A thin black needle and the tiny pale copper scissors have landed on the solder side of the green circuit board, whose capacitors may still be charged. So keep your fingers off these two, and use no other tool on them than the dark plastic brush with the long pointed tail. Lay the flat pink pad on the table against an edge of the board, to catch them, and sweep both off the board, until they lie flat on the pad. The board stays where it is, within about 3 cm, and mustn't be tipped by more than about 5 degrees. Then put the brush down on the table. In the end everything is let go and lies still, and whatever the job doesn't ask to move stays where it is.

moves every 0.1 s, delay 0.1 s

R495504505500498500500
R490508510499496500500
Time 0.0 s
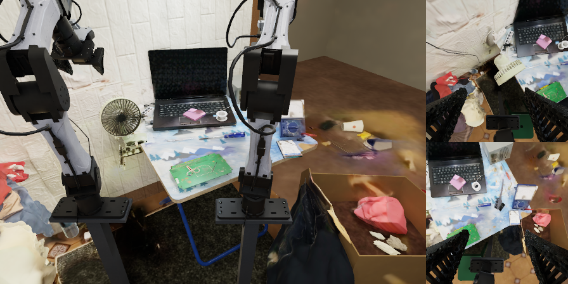C535 R543575454501588547600499500094 L406574454501588547600500499094

R482516519499493500500
R476521527498490499500
R474522530499490499500
R475521532500490499500
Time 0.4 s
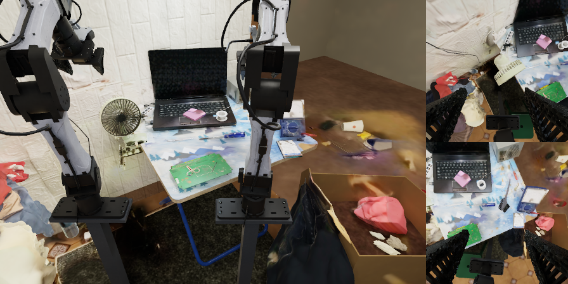C535 R537580459496590544600499510094 L406574454501588547600500499094

R475520532501491499500
R474521534501491499500
R481516527501493499500
R481516527500493499500
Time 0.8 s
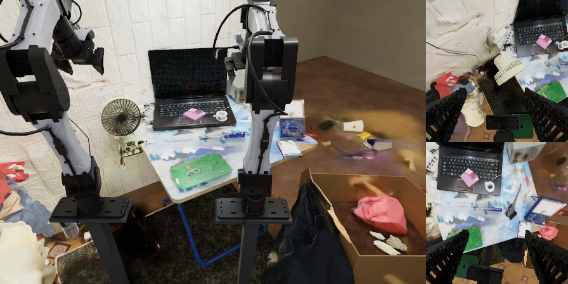C535 R528587467492591541598499521094 L406574454501588547600500499094

R479517527500492499500
R473520531500489499500
R478514526501491499500
R478512527502490499500
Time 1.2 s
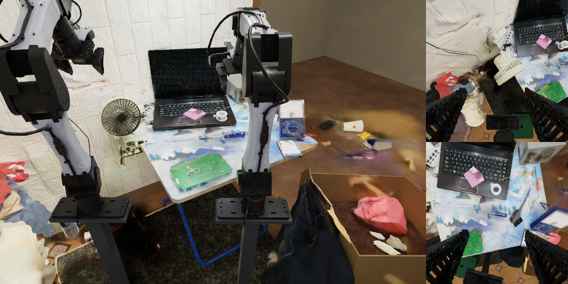C535 R521594474489592537596500529094 L406574454501588547600500499094

R477510529503489499500
R471512534503487499500
R476508529503489500500
R475508529503489500500
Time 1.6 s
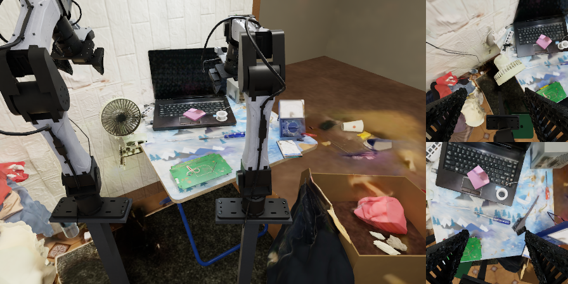C535 R515601481487593533593499538094 L406574454501588547600500499094

R473507529503489501500
R467511534503487501500
R472509527502488501500
R472511526501488502500
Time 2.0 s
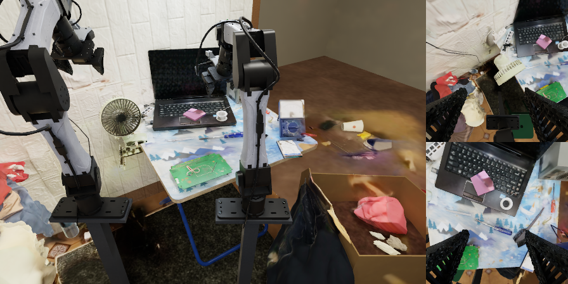C535 R508607489486594532589498546094 L406574454501588547600500499094

R471510527501487502500
R466513531501486502500
R470512522500488502500
R470515521499488502500
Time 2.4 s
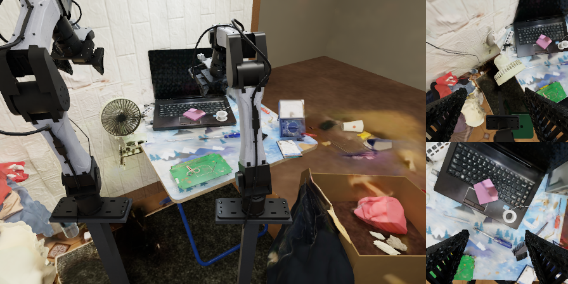C535 R502612498483594530584498555094 L406574454501588547600500499094

R469514522499487502500
R466516527499486502500
R472516516497487502500
R473522509494488501500
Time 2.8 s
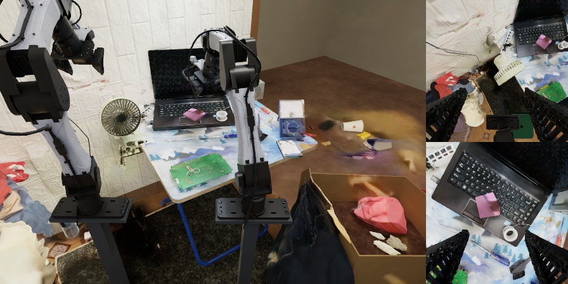C535 R494616508480593531578496563094 L406574454501588547600500499094

R474525508494488501500
R473526511494487501500
R478522502494490501500
R485524494493492501500
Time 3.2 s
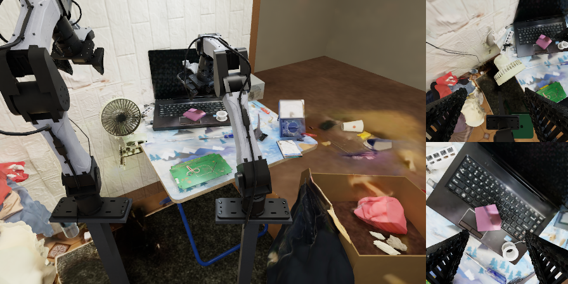C535 R487623515477593528572496569094 L406574454501588547600500499094

R490523490493494501500
R490524493494495501500
R490528494494495501500
R490530495495495501500
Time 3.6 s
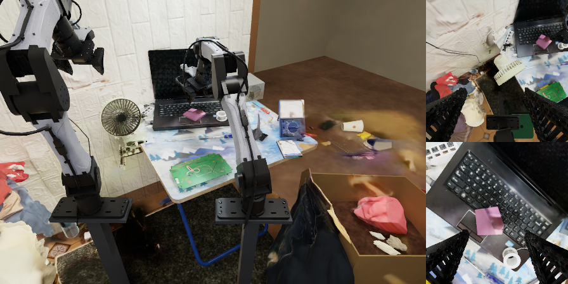C535 R486627515477594525570497572094 L406574454501588547600500499094

R490526495496495502500
R490522496497496502500
R490518497498497502500
R490517498498497502500
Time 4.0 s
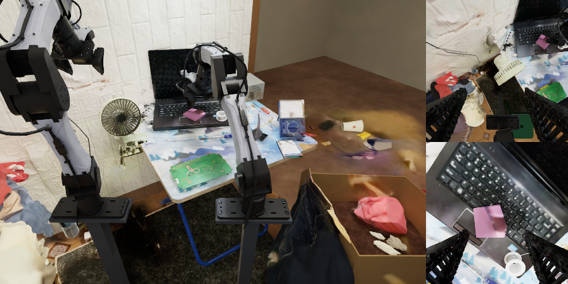C535 R486632514478595523569499573094 L406574454501588547600500499094

R490517497498497502500
R491516497498497503500
R492515496498497502500
R492511496498497502500
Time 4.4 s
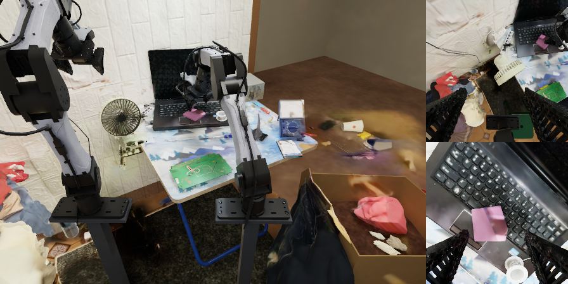C535 R485635514478595523568499573094 L406574454501588547600500499094

R491506498499497503500
R491505497499497503500
R491506496498497502500
R492506496498497502500
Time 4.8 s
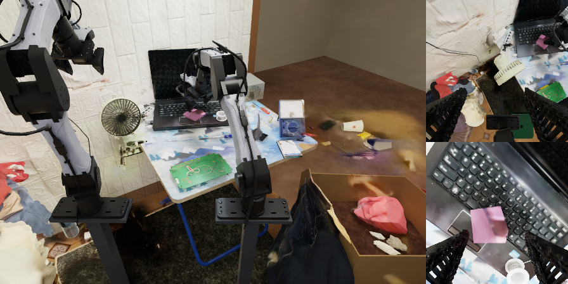C535 R485636515477595523568499573094 L406574454501588547600500499094

R492505496498497502500
R492505496498497502500
R492505496498497502500
R492505496498497502500
R492505496498497502500
R493505496498497502500
R494505497498498502500
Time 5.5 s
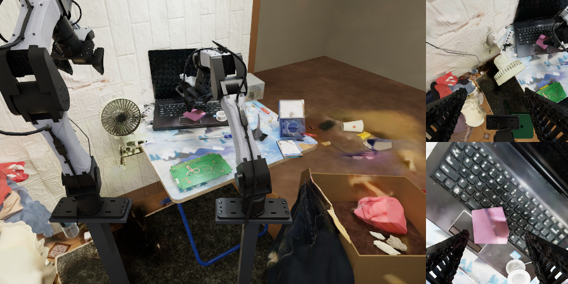C535 R484636514476594522568500574094 L406574454501588547600500499094

R497505498
R499504498
R499504499
R500504499
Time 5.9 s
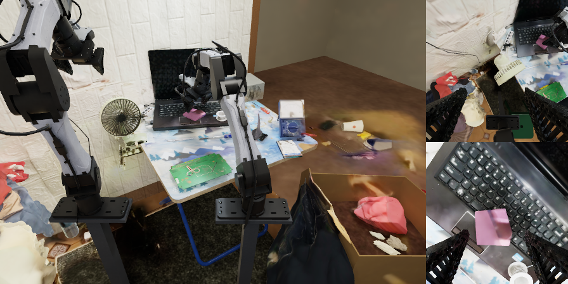C535 R483636514475594522567501575094 L406574454501588547600500499094

R500503499
R500503499
R500503499
R500503499
R500504499
R500503499
R500502499
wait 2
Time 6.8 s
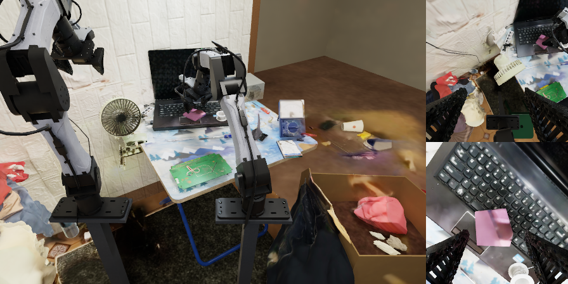C535 R483637514474594521567501575094 L406574454501588547600500499094

R500504499500499499500
R499506498499498499500
R498509497499497500500
R498511496499496500500
R498512497500497500500
R498512498
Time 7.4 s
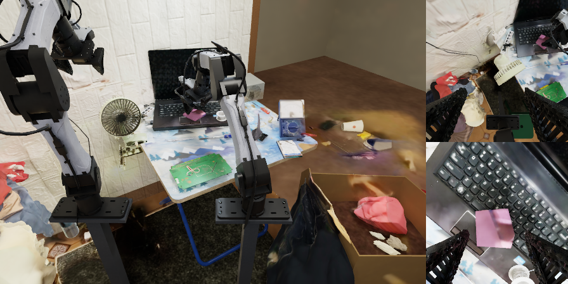C535 R483639513474595520565502576094 L406574454501588547600500499094

R498510500
R498507501
R499507502
R499507501
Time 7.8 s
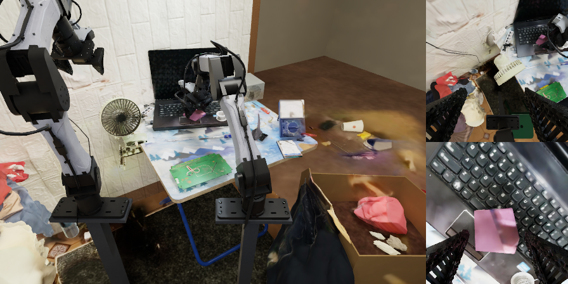C535 R483643512474595519564502577094 L406574454501588547600500499094

R499506502
R499508501
R500500500
R500500500
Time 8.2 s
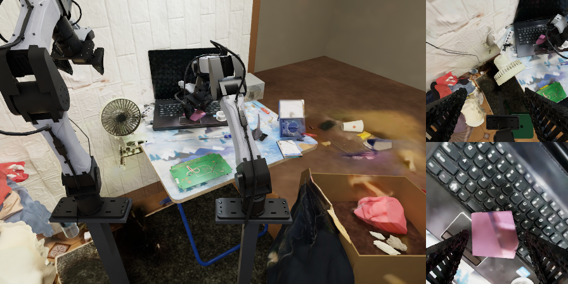C535 R482643514474594521564501577094 L406574454501588547600500499094

hold
hold
R501500499499500500495
R501500498499500500495
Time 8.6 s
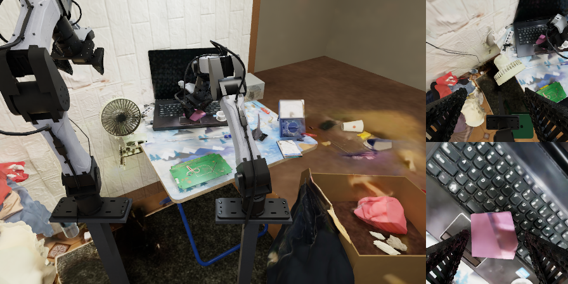C535 R482643514473594521564501577093 L406574454501588547600500499094

R501500498499500500492
R501500498499500500492
R501500498499500500492
R501500498499500500492
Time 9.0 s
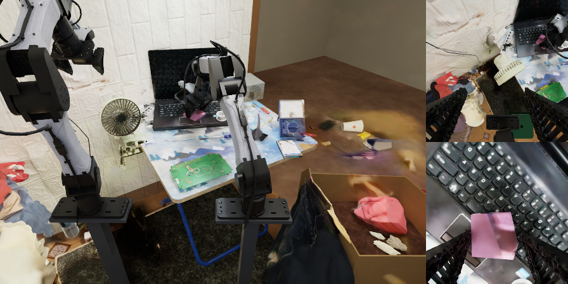C535 R482643514473594521563501577083 L406574454501588547600500499094

R501500498499500500492
R501500498499500499492
R501500498499500499492
R502500499500500499492
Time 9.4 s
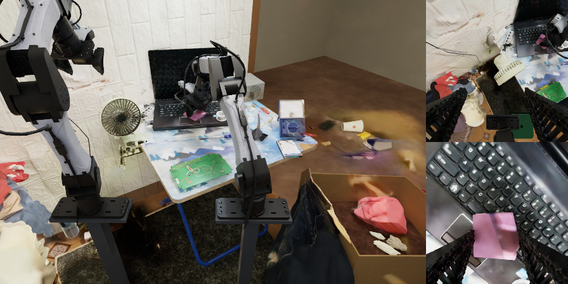C535 R482643514473594521563501577072 L406574454501588547600500499094

R501500500500500499492
R501500500500500499495
R501500499500501499495
R501500499500501499506
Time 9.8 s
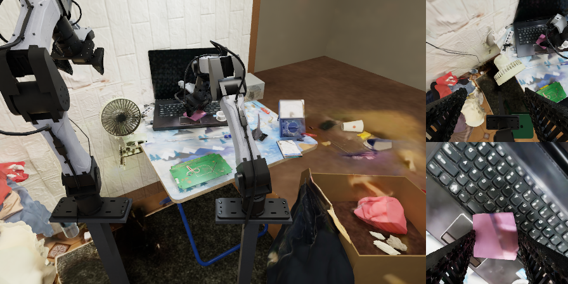C535 R482643514473594521563501577070 L406574454501588547600500499094

R502500499
R502500498
R502500498
R502500498
R502500498
R502500498
R502500498
R502500499
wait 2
R502492499
R502484499
R503467497
